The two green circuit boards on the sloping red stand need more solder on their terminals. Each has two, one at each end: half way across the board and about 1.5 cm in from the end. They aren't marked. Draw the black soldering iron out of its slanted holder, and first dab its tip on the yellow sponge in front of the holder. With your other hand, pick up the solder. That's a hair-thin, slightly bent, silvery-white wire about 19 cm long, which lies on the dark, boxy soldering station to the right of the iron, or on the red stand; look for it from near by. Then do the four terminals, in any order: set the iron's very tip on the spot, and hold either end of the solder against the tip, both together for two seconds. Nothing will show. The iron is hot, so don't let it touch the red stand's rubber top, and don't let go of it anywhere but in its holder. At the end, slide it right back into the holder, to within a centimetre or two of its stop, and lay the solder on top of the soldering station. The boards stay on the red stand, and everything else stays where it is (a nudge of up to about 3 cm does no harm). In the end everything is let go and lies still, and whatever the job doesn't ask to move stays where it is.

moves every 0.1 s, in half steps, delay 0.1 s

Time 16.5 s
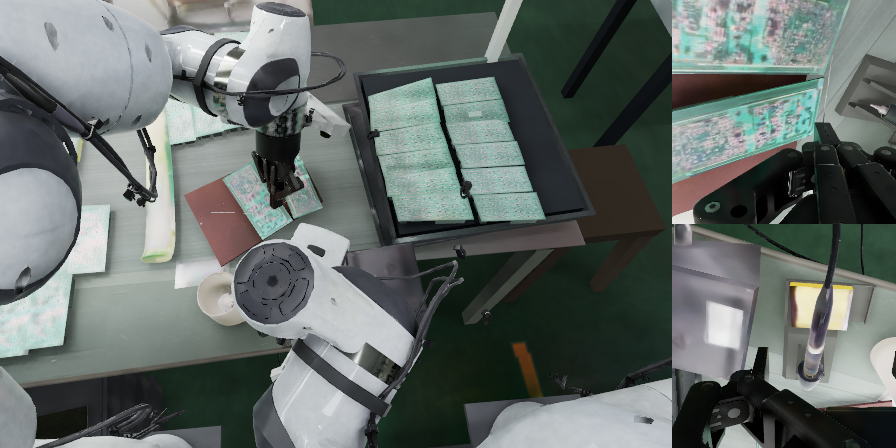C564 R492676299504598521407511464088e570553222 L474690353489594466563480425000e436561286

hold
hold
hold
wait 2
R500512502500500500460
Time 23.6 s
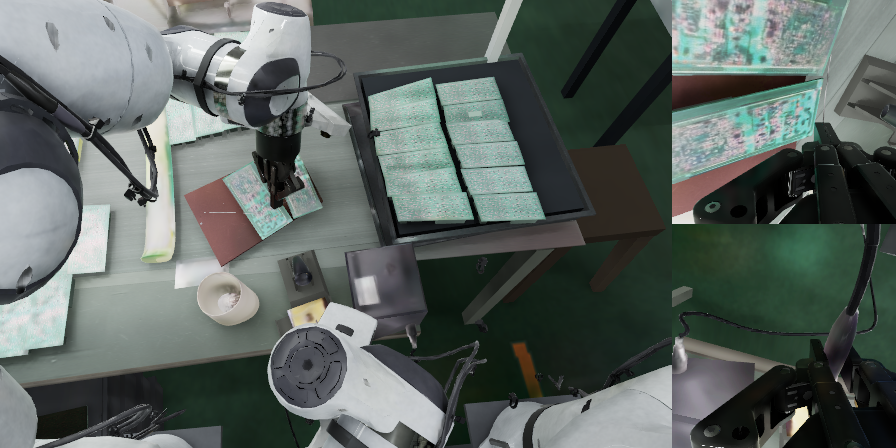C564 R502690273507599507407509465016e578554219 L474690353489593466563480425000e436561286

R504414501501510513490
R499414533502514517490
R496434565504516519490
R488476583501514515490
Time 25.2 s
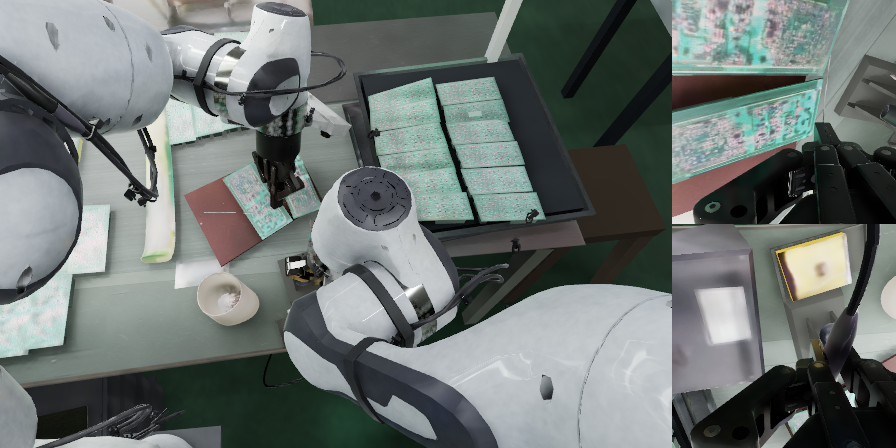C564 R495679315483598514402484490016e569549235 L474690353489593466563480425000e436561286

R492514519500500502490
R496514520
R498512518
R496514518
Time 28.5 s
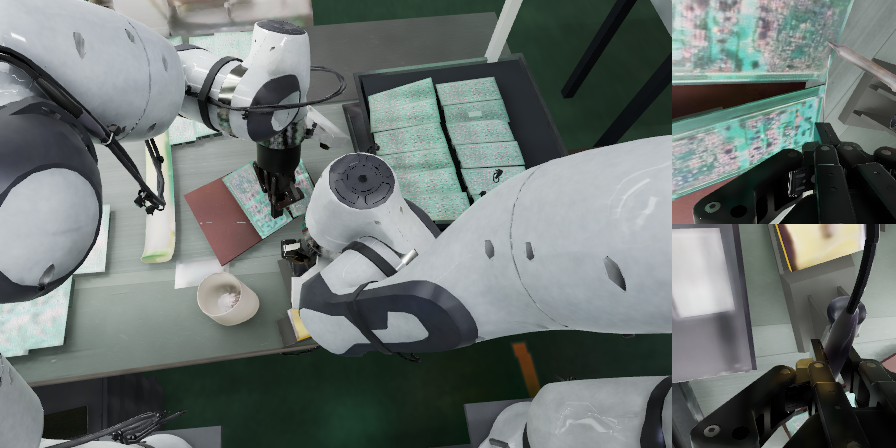C564 R492688324482597514402483490016e565548259 L473696351489593466563480425000e438562287

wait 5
L503504503
L507508504
L507510504
L502508500
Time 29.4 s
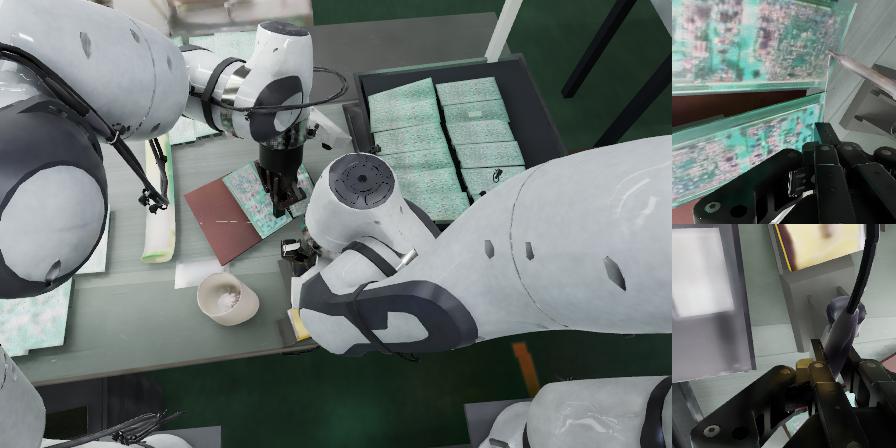C564 R492688324482597514402483490016e565548259 L475698352489593466563480425000e439563288

L498506498e517500498
Le515500495
L505500497
L500496498
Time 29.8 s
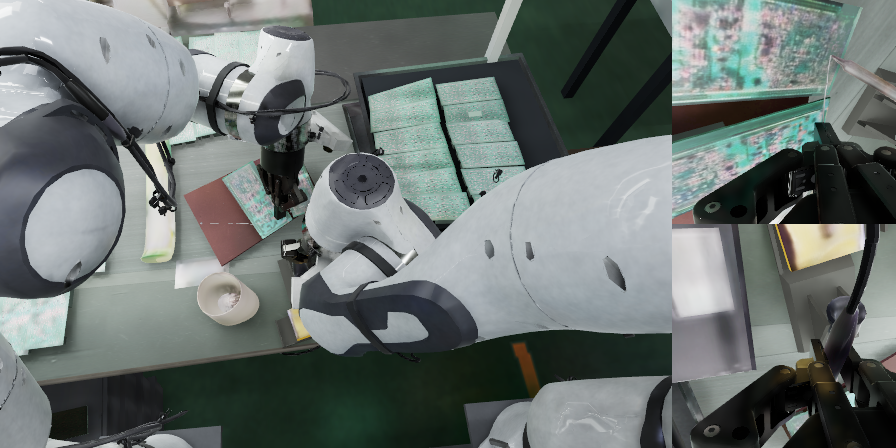C564 R492688324482597514402483490016e565548259 L475699352489593466563480425000e441563288

L496496499
hold
L501498496
hold
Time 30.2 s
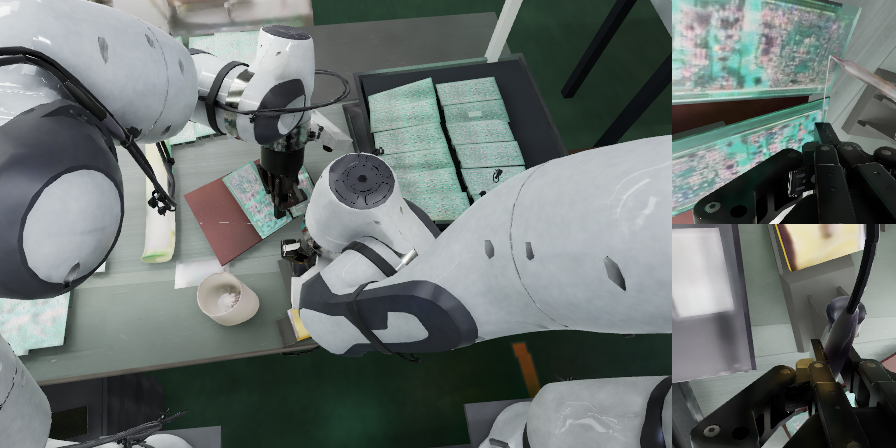C564 R492688324482597514402483490016e565548259 L474699352489594466563480425000e441563288

hold
hold
hold
hold
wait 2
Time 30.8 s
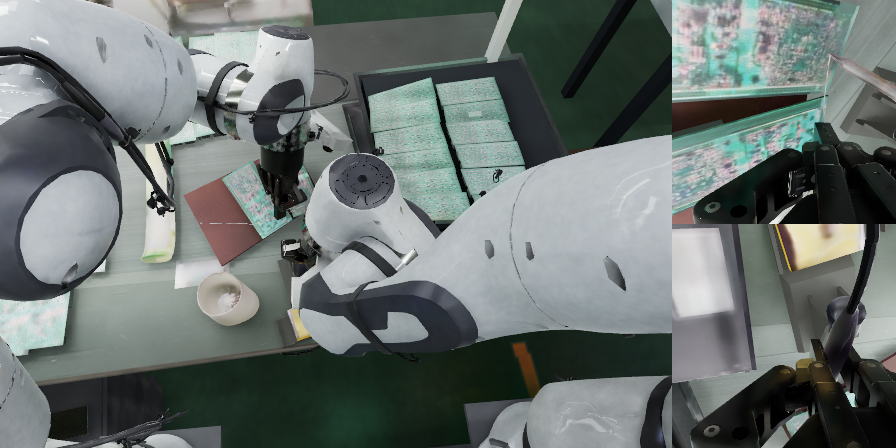C564 R492688324482597514402483490016e565548259 L474699352489593466563480425000e441563288

hold
hold
hold
hold
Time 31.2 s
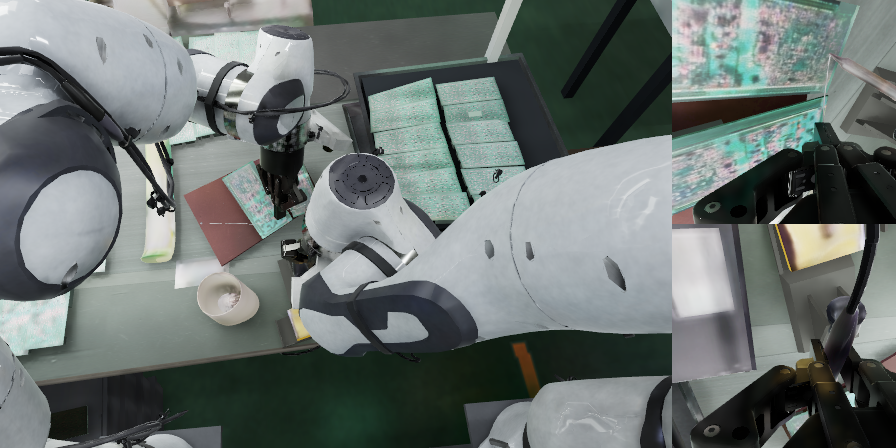C564 R492688324482597514402483490016e565548259 L474699352489593466563480425000e441563288

hold
hold
hold
hold
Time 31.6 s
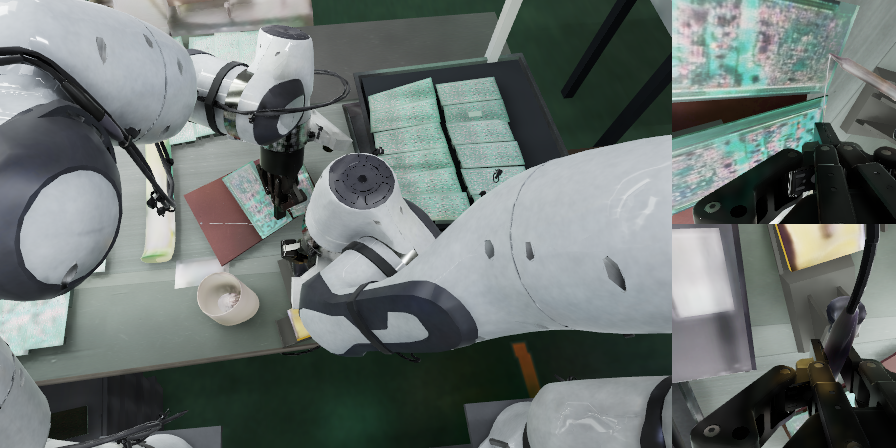C564 R492688324482597514402483490016e565548259 L474699352489593466563480425000e441563288

hold
hold
hold
hold
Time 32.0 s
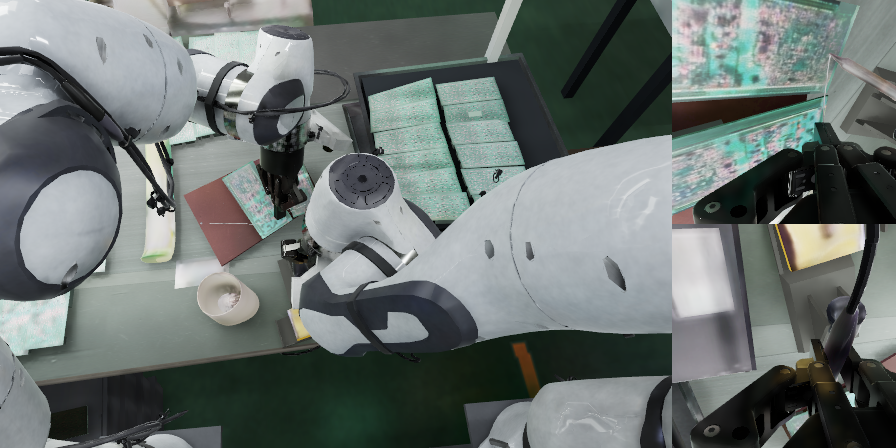C564 R492688324482597514402483490016e565548259 L474699352489593466563480425000e441563288

hold
hold
hold
hold
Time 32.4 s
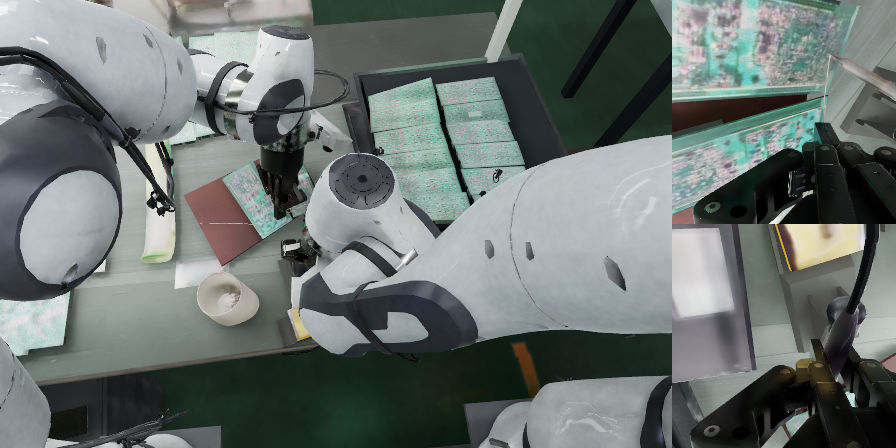C564 R492688324482597514402483490016e565548259 L474699352489593466563480425000e441563288

hold
hold
hold
hold
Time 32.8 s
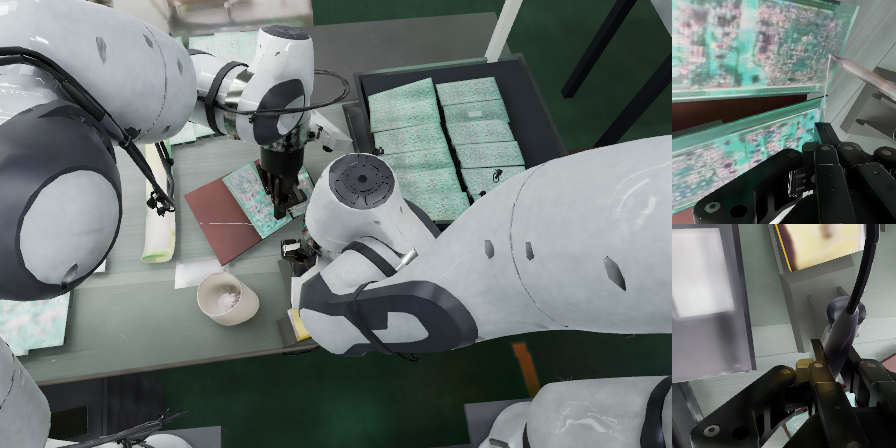C564 R492688324482597514402483490016e565548259 L474699352489593466563480425000e440563288

L498494502
L496490501
R499490496 L491474496
R496480491 L488462491
R472480478 L466470478
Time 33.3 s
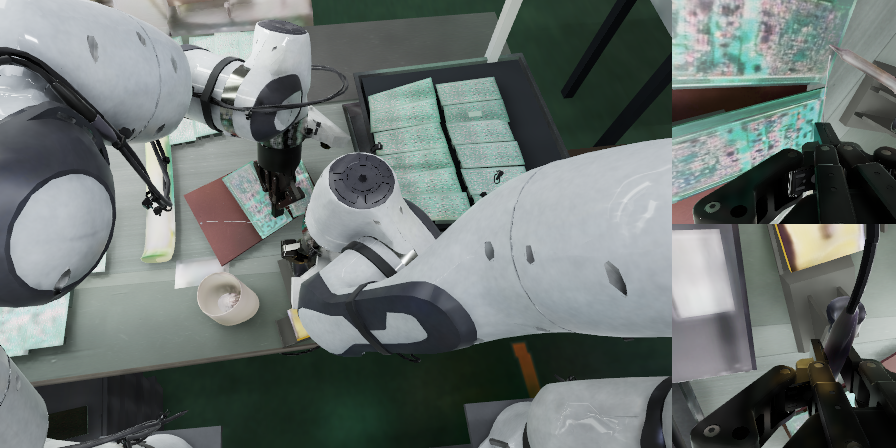C564 R492687324482597514402483490016e565548258 L473695351489594466563480425000e440561286

R449488470 L450486468e496476460
R461498481 L462502477e503486476
R470500489 L472502486
R468500487 L473498484
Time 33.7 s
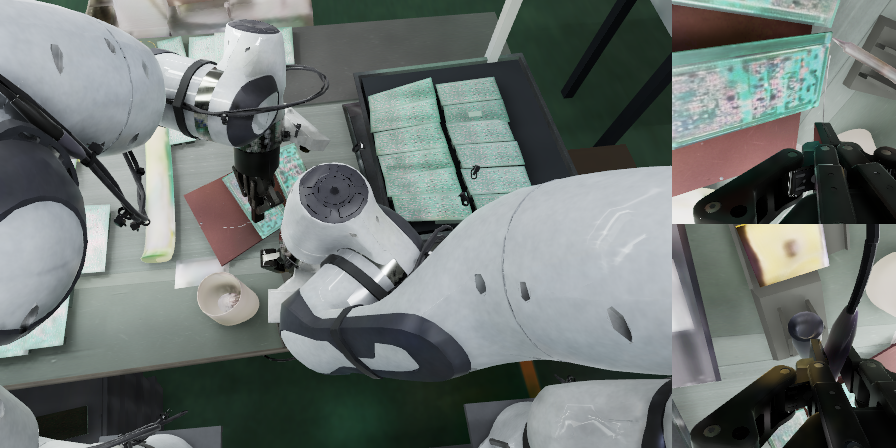C564 R485685319482597514402483490016e564548256 L465692347490594466563480425000e439557279

R458500478 L459500481
R475500491 L474500490
R482506496 L485504493
R481508494 L485510493
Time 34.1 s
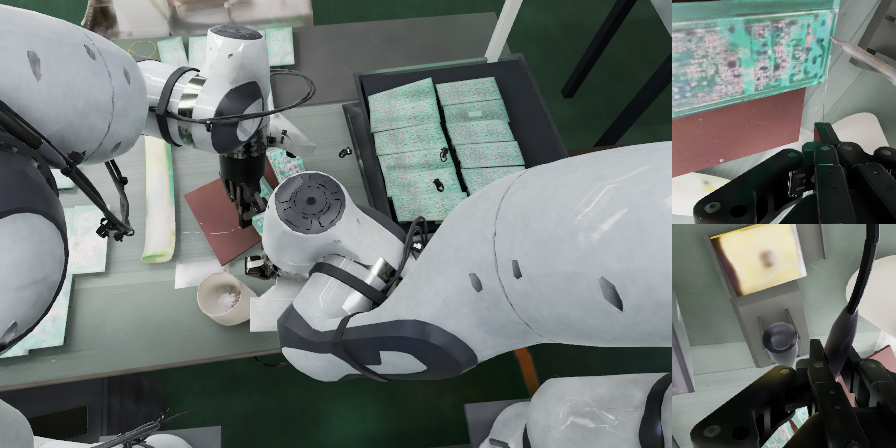C564 R479685316482597514402484490016e564549260 L460692344490593466563480425000e437555276

R483506492 L485508495
R492506500 L492510498
R494506499 L500512502
R494510499 L500514502
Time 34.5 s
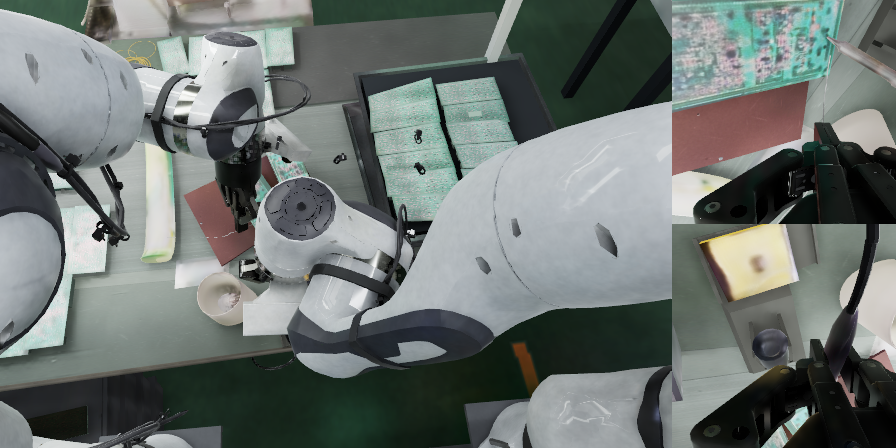C564 R477687315482597514402484490016e565549266 L458694342490593466563480425000e437555276

R496508501 L501516504
R498508502 L501514504
R496508499 L503514505
R496504499 L502508502
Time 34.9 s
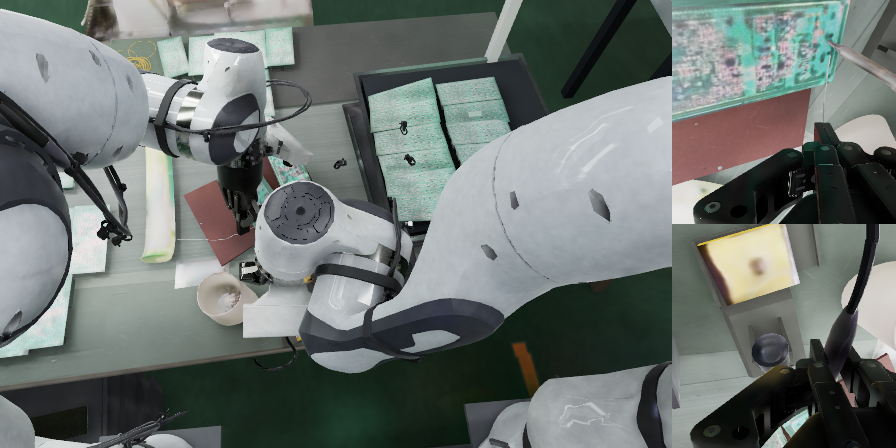C564 R477689315482597514402484490016e565550270 L458696342490593466563480425000e437556278

R496502501 L501504504
hold
hold
hold
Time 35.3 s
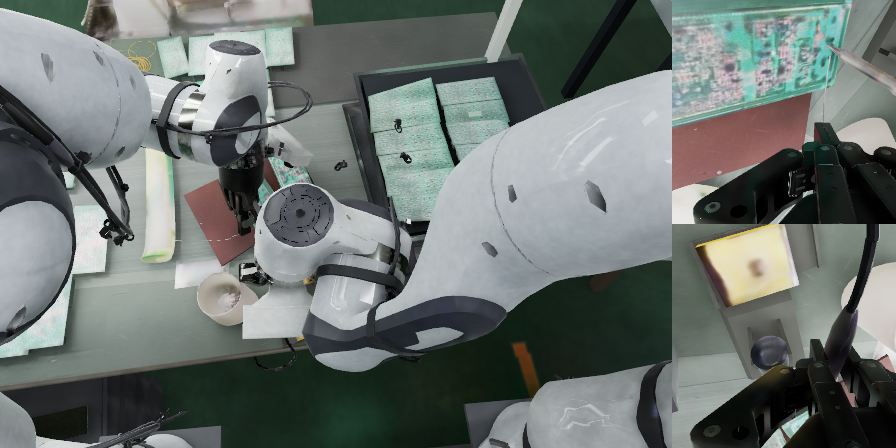C564 R477689315482597514402484490016e565550271 L459697342490594466563480425000e438556278

hold
hold
hold
hold
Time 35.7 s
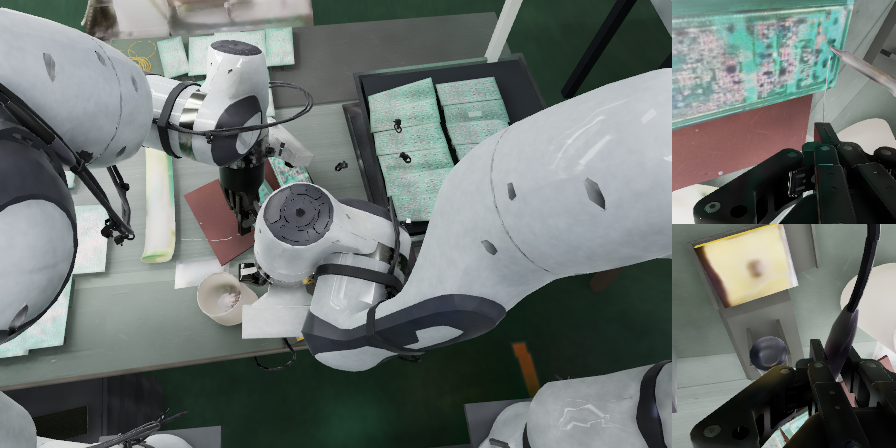C564 R476689315482597514402483490016e566550272 L459697343489594466563480425000e438556278

hold
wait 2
L502502500
L504506499
L504510499
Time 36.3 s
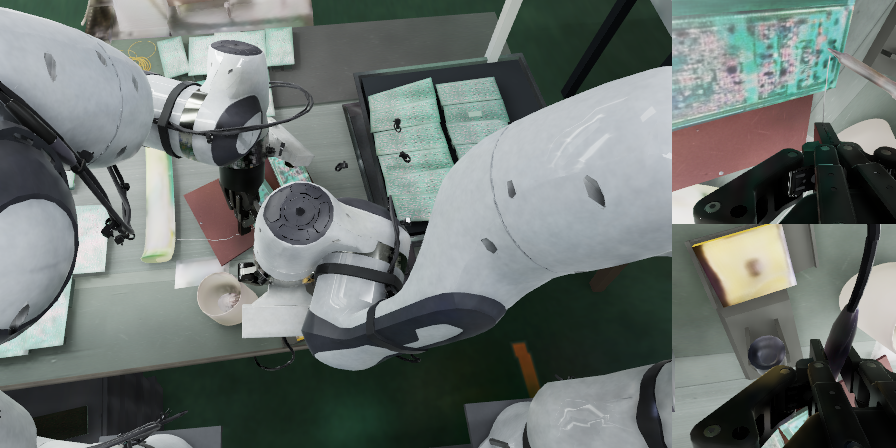C564 R476689315482597514402483490016e566550272 L459697343489593466563480425000e438557279

L502510498
L500506498
hold
hold
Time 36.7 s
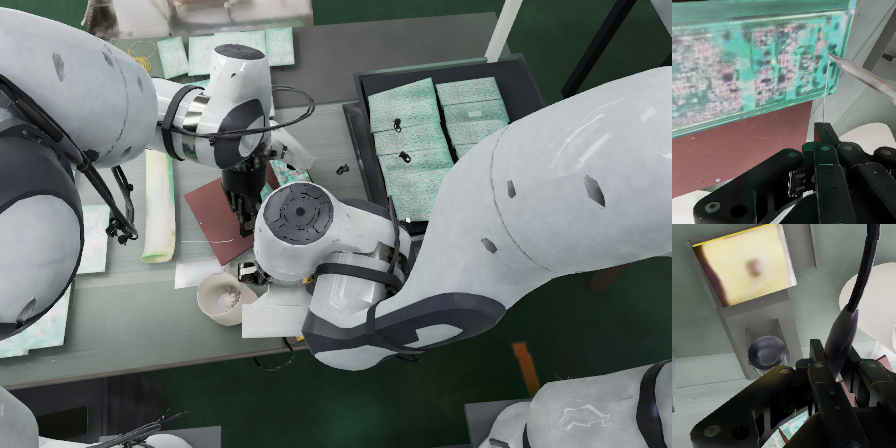C564 R476689315482597514402483490016e566550272 L459699342489593466563480425000e438557280

hold
hold
hold
hold
hold
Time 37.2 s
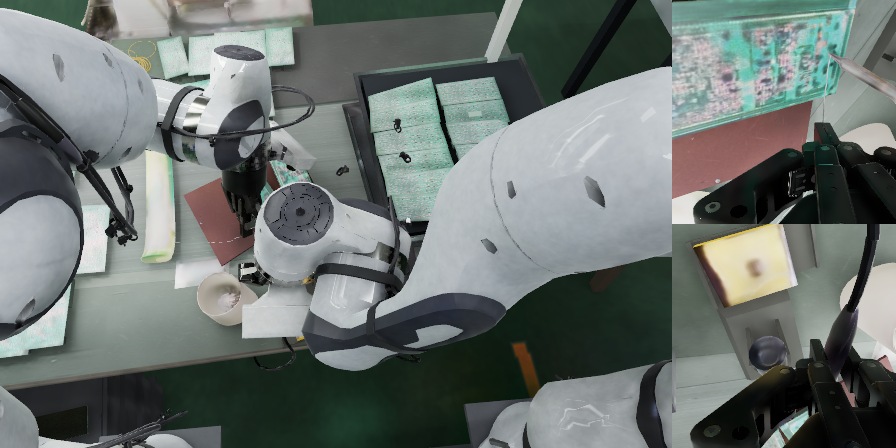C564 R476689315482597514402483490016e566550272 L459699342489593466563480425000e438557279

hold
hold
hold
hold
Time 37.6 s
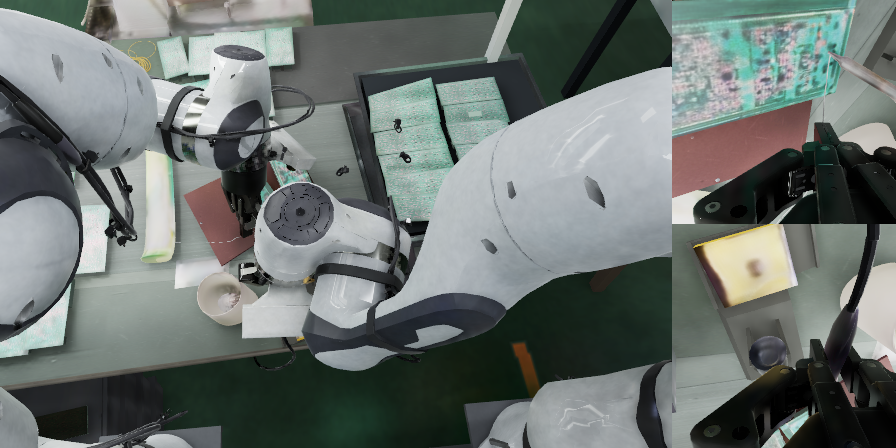C564 R476689315482597514402483490016e566550272 L459699342489593466563480425000e438557279

hold
hold
hold
hold
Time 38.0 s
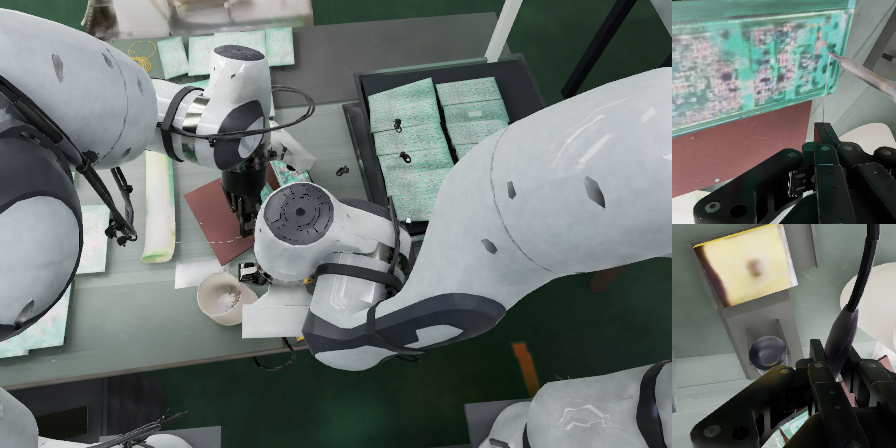C564 R476689315482597514402483490016e566550272 L459699342489593466563480425000e438557279

hold
hold
hold
hold
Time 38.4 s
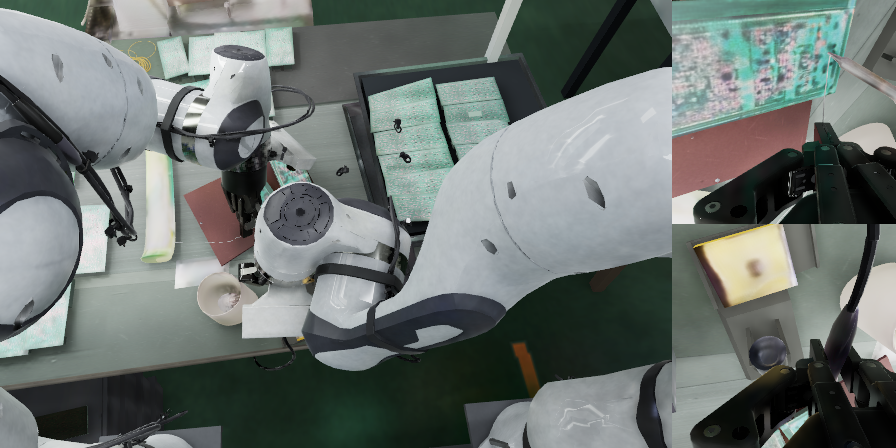C564 R476689315482597514402483490016e566550272 L459699342489593466563480425000e438557279

hold
hold
hold
hold
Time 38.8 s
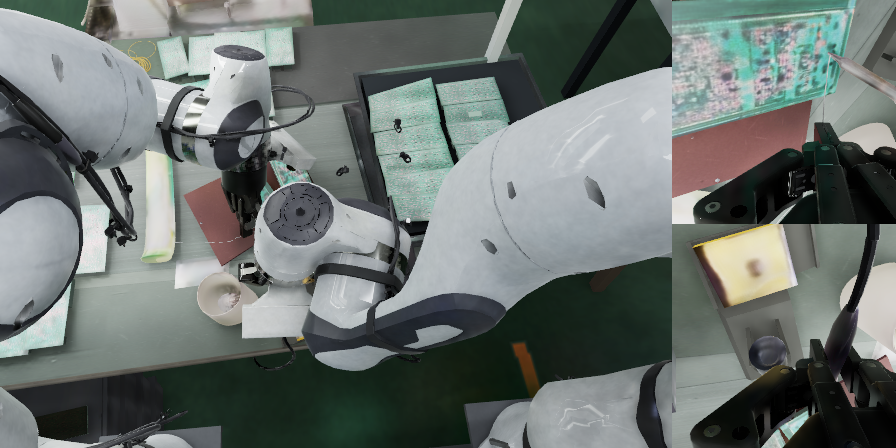C564 R476689315482597514402483490016e566550272 L459699342489593466563480425000e438557279

hold
hold
hold
L500502500
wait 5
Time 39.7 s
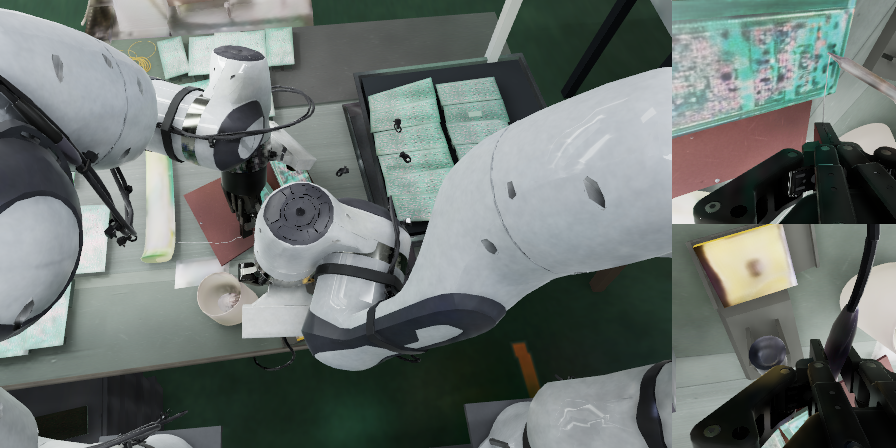C564 R476689315482597514402483490016e566550272 L459699342489594466563480425000e438557279

hold
hold
hold
hold
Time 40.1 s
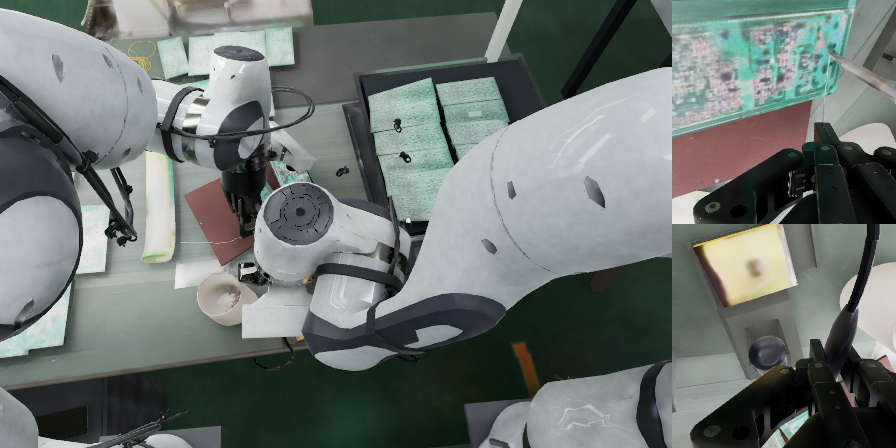C564 R476689315482597514402483490016e566550272 L459699342489594466563480425000e438557279

hold
hold
hold
hold
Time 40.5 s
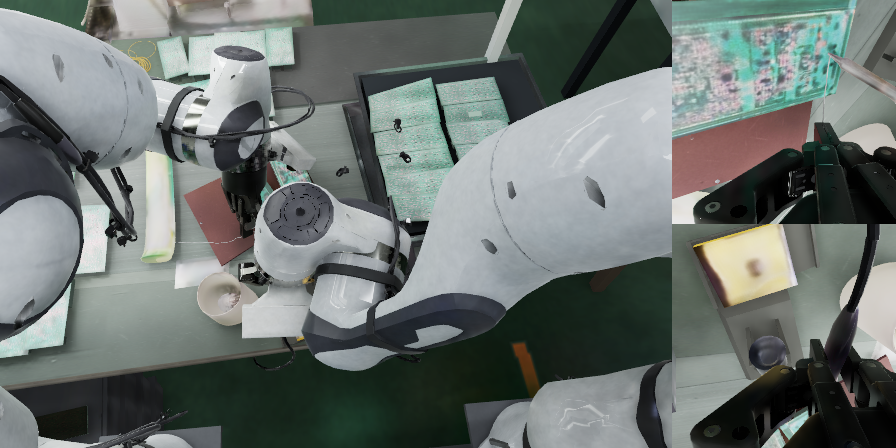C564 R476689315482597514402483490016e566550272 L459699342489594466563480425000e438557279

hold
hold
hold
hold
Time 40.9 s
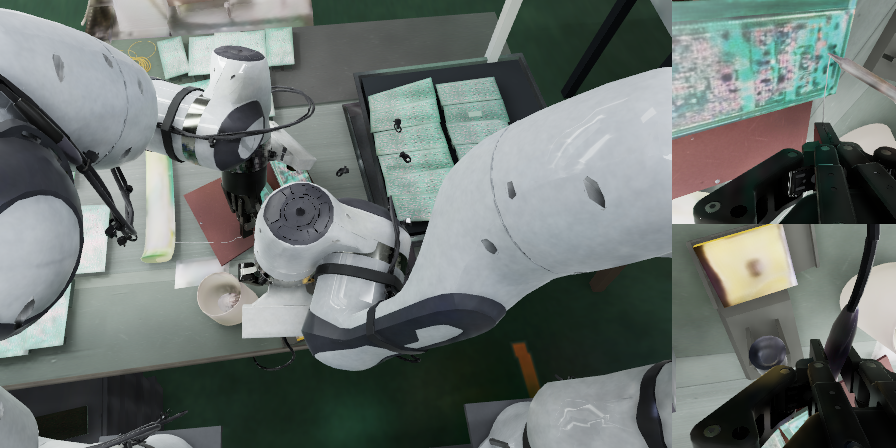C564 R476689315482597514402483490016e566550272 L459699342489594466563480425000e438557279

hold
hold
hold
hold
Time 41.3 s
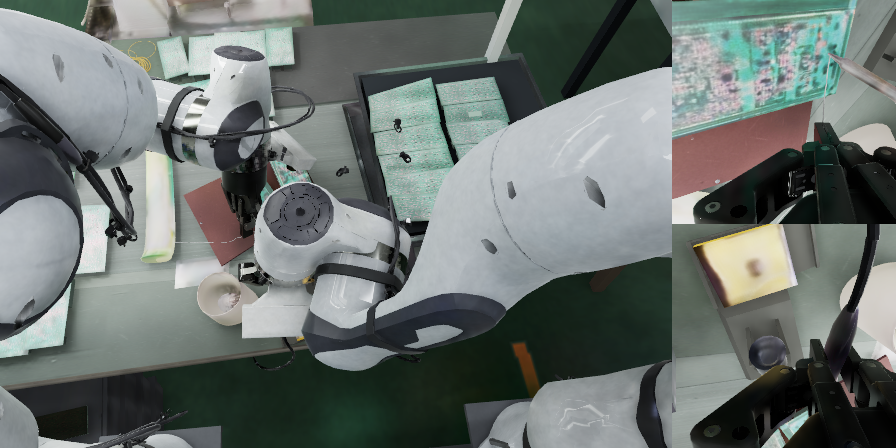C564 R476689315482597514402483490016e566550272 L459699342489594466563480425000e438557279

hold
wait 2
L498496500
L496490501
R500486502 L489470502
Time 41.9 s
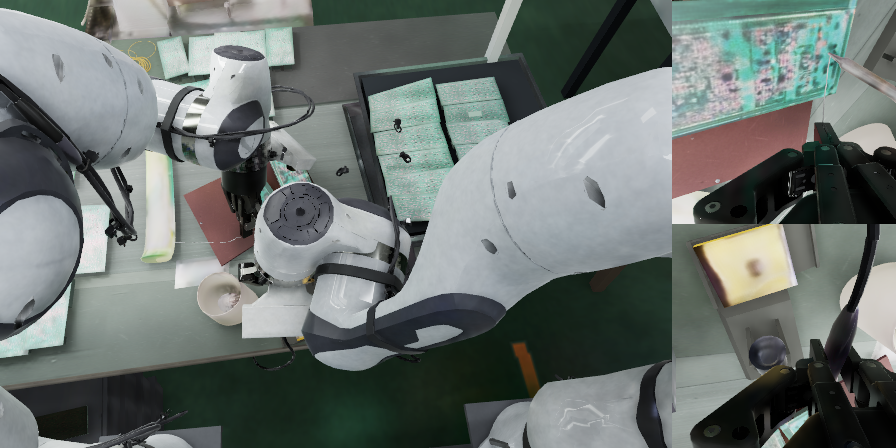C564 R476689315482597514402483490016e565550271 L459699342489593466563480425000e438557279

R497472505 L485452503
R484468527 L473454523
R468474544 L464470543
R467486550 L465488548
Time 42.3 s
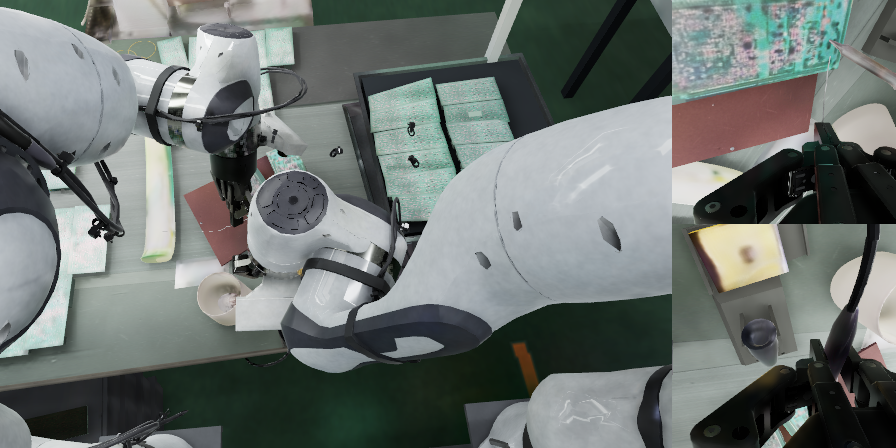C564 R474684318482597515402483489016e565550267 L455691346489594467563481425000e436555276

R468488552 L467488548
R464482543 L469482547
R462480545 L465480548
R476492534 L475488531
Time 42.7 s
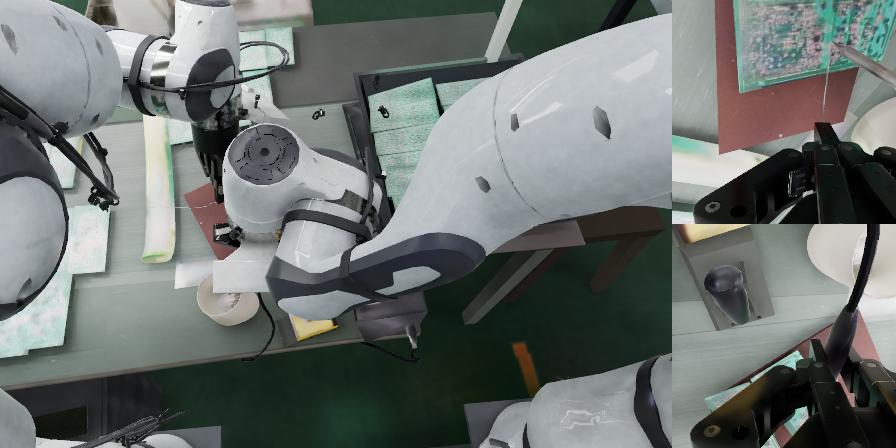C564 R466680329481597514402483490016e566553280 L447688356489594467563480425000e435557280

R482498527 L484494525
R483496523 L487494524
R482494525 L482494525
R487498520 L486496517
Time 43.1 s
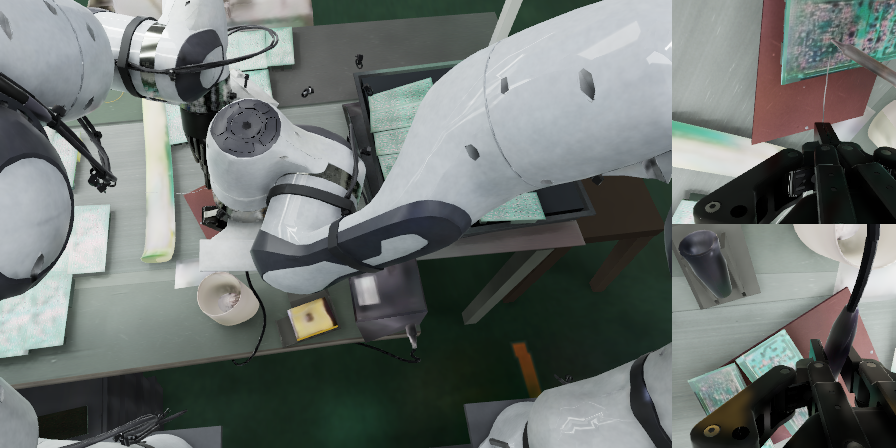C564 R462678334481597514402483490016e566555285 L443686362489594466563480425000e434559283

R493506513 L496504509
R494510507 L501510506
R497512505 L501514506
R497510503 L503514507
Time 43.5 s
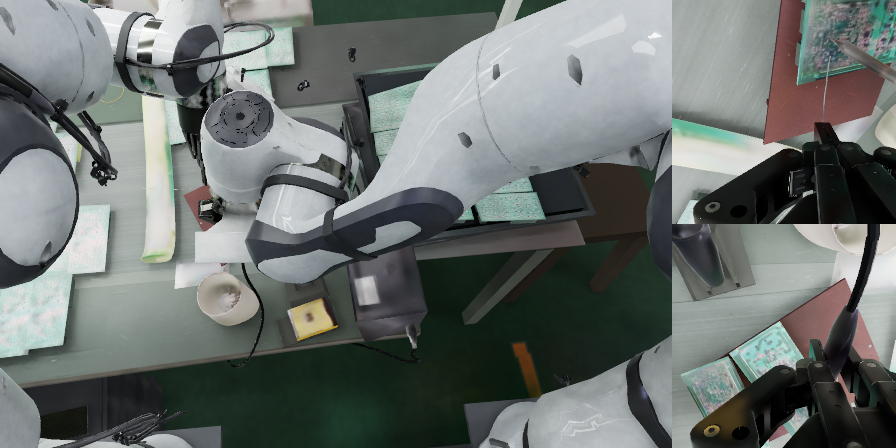C564 R461679337482597513402483490016e565557288 L442687364489593466563480425000e434560285

R498512502 L503512503
R498512502 L504512501
R500508502 L504508501
R500504502
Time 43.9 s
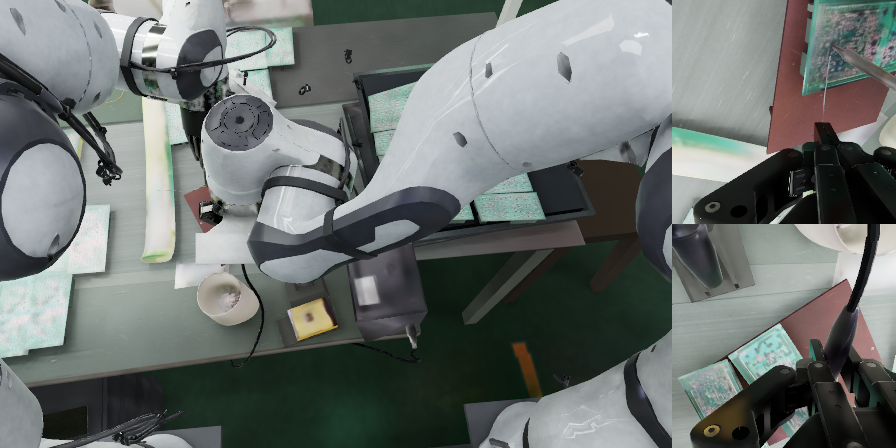C564 R461681337482597513402483490016e564557290 L442690364489593466563480425000e434561287

hold
hold
hold
hold
hold
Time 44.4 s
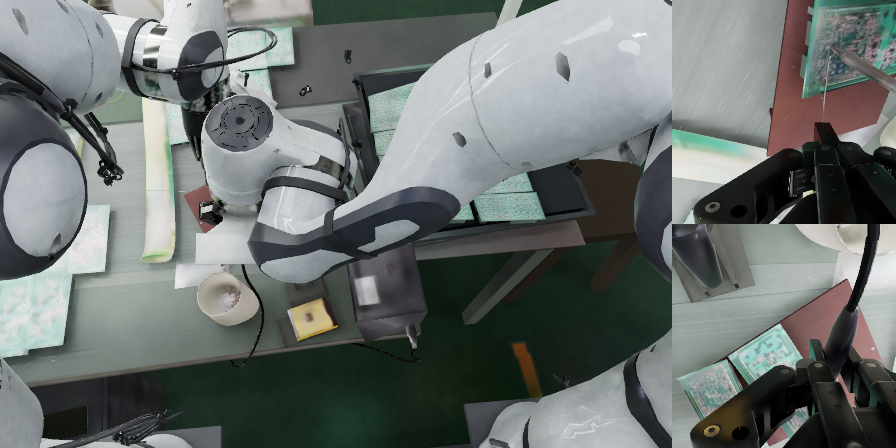C564 R461681337482597513402483490016e564558290 L443690364489593466563480425000e434562287

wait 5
L504502501
L508506502
L508508500
L504512499
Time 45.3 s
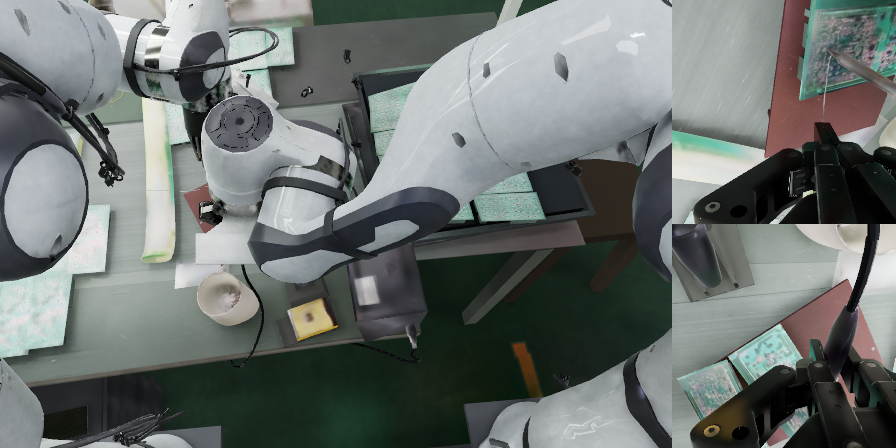C564 R461681337482597514402483490016e564558290 L444690364489594466563480425000e434562287

L500508498
hold
hold
hold
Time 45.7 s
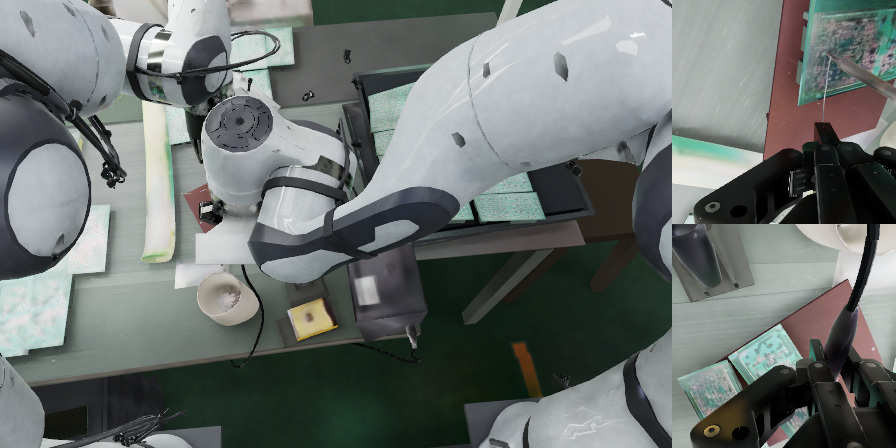C564 R461681337482597514402483490016e564558290 L444691364489593466563480425000e434562287

hold
hold
hold
hold
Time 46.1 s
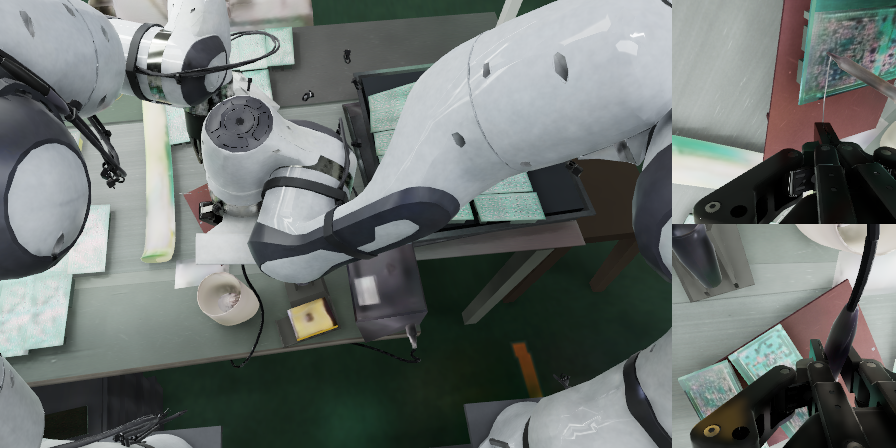C564 R461681337482597514402483490016e564558290 L444691364489593466563480425000e434562288

hold
hold
hold
hold
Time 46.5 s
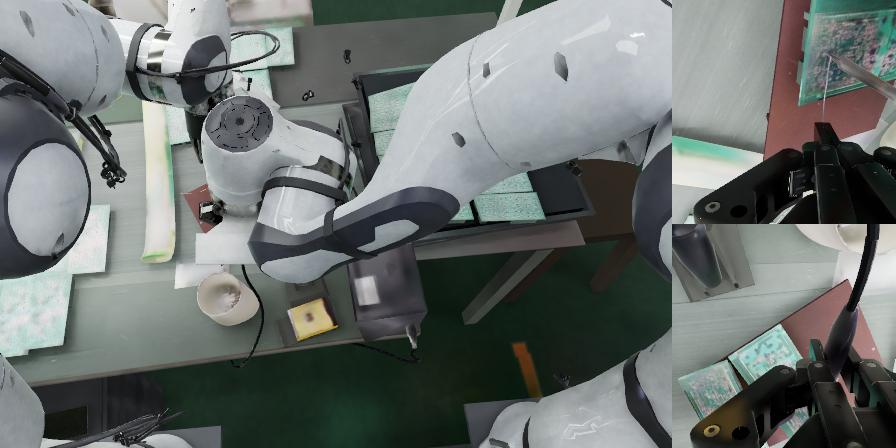C564 R461681337482597513402483490016e564558290 L444691364489594466563480425000e434562288

hold
hold
hold
hold
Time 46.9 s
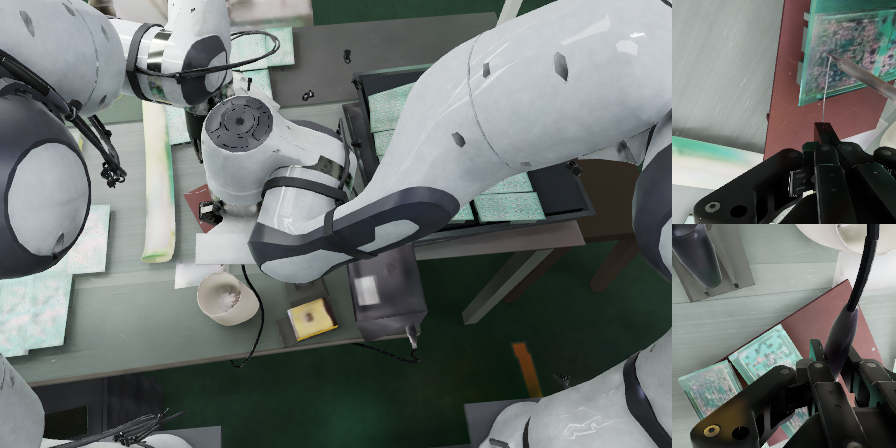C564 R461681337482597513402483490016e564558290 L444691364489594466563480425000e434562288

hold
hold
hold
hold
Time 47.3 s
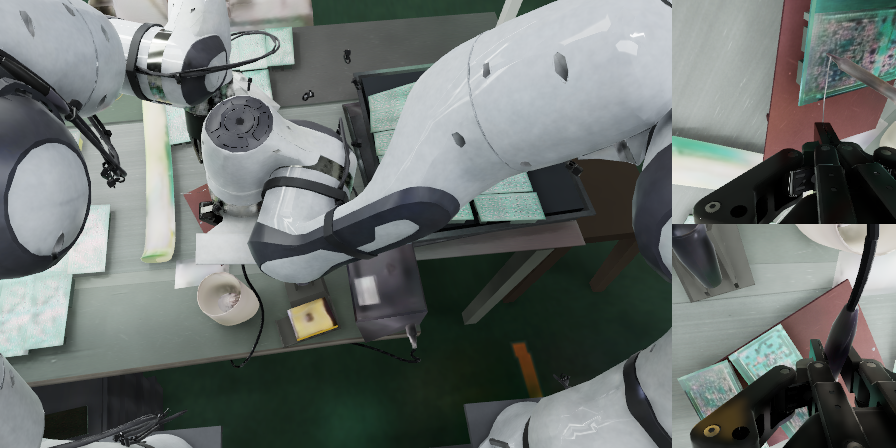C564 R461681337482597513402483490016e564558290 L444691364489593466563480425000e434562288

hold
hold
hold
hold
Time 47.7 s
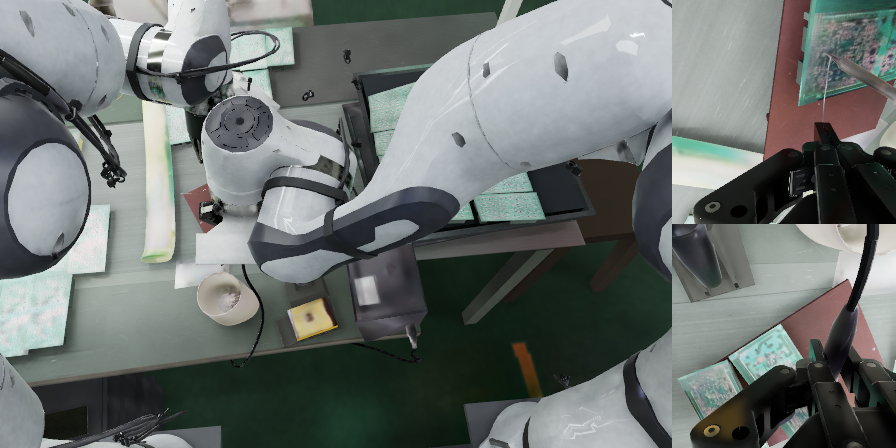C564 R461681337482597513402483490016e564558290 L444691364489593466563480425000e434562288

hold
hold
L498494502
L493488503
R506488499 L496472501
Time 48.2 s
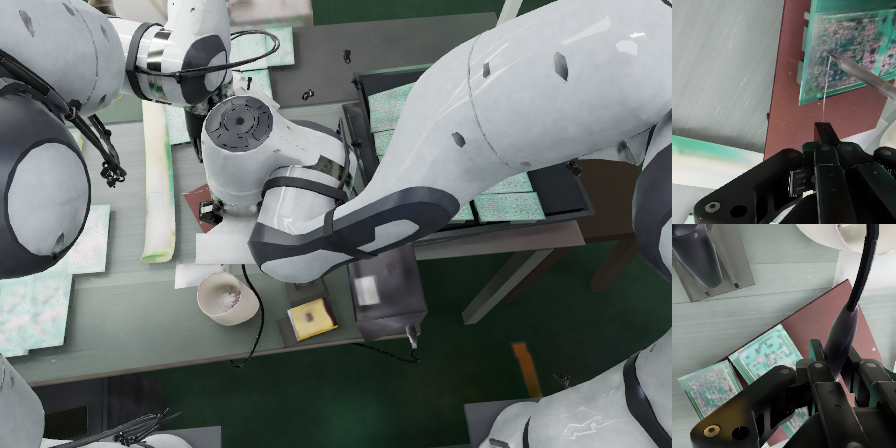C564 R461681337482597513402483490016e564557290 L444691364489593466563480425000e434562287

R510478500 L500458498
R534478514 L528466514
R552488526 L550486532
R544496524 L547504531
